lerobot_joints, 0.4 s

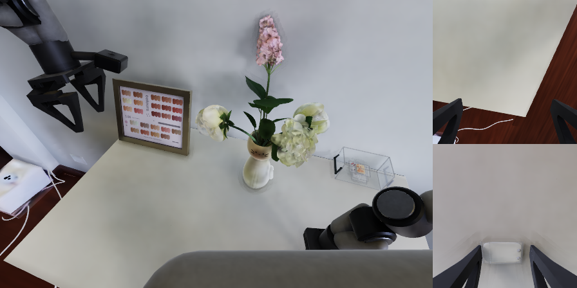R joints -68 66 -114 -121 -62 -11 -42, 227 -184 12, 0 0 -100, 8 100 0, 47. L joints -109 66 -100 -88 28 9 -87, 399 312 313, -21 -15 -97, -98 -2 22, 86. Torso joints 589. Base. Camera 65 61 575, 70 0 -72, 0 -100 0
{"right_j1.pos": -68.2, "right_j2.pos": 66.3, "right_j3.pos": -113.8, "right_j4.pos": -121.1, "right_j5.pos": -62.1, "right_j6.pos": -11.4, "right_j7.pos": -42.1, "right_grip.pos": 52, "left_j1.pos": -108.5, "left_j2.pos": 66.0, "left_j3.pos": -99.7, "left_j4.pos": -87.9, "left_j5.pos": 28.3, "left_j6.pos": 8.7, "left_j7.pos": -87.3, "left_grip.pos": 95, "t1.pos": 588.8, "forward.pos": 0.0, "left.pos": 0.0, "turn_left.pos": 0.0}

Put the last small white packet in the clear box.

{"right_j1.pos": -68.3, "right_j2.pos": 66.4, "right_j3.pos": -113.7, "right_j4.pos": -121.1, "right_j5.pos": -62.0, "right_j6.pos": -11.4, "right_j7.pos": -42.1, "right_grip.pos": 30, "left_j1.pos": -108.5, "left_j2.pos": 66.0, "left_j3.pos": -99.7, "left_j4.pos": -87.9, "left_j5.pos": 28.3, "left_j6.pos": 8.7, "left_j7.pos": -87.3, "left_grip.pos": 96, "t1.pos": 588.8, "forward.pos": 0.0, "left.pos": 0.0, "turn_left.pos": 0.0}
